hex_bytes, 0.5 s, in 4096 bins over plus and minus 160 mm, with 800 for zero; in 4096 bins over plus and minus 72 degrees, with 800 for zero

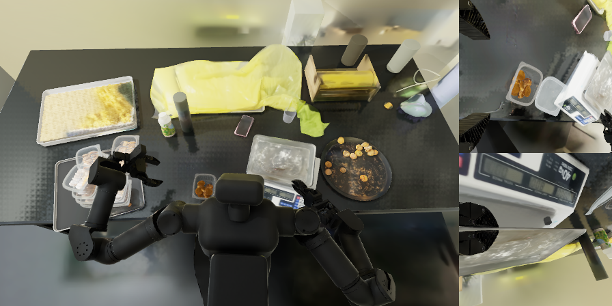R 340 1183 447, -46 39 80, 8 -87 48, 3. L -318 1115 464, 67 74 8, 29 -16 -94, 105. Camera 1327, 1 89 46, 100 -1 0

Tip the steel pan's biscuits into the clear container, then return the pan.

74169079880F7D186DFFF800800800800800800000
